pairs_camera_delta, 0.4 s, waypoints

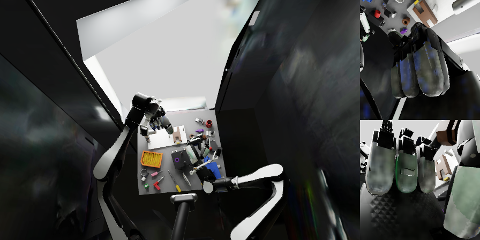R 125 91 1073, 33 -33 88, 80 59 -8, 18, tips 48 89 68, 52 49 75, 23 78 2, 36 76 -13, 48 75 -28. L -50 50 999, 83 47 29, -25 -14 96, 37, tips 30 -107 65, 35 -48 72, 9 -85 -1, 27 -83 -16, 40 -82 -29. Camera 1189, -2 -43 -90

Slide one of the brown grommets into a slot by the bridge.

R: position x=-75 y=-19 z=-45 rotation rx=+17.0 ry=-5.0 rz=-4.5 grip=-18 thumb thumb_x=+0 thumb_y=+0 thumb_z=+0 | L: position x=+10 y=+2 z=+2 rotation rx=-1.9 ry=-0.2 rz=-0.7 grip=+6 thumb thumb_x=+0 thumb_y=+0 thumb_z=+0 index index_x=+0 index_y=+0 index_z=+0
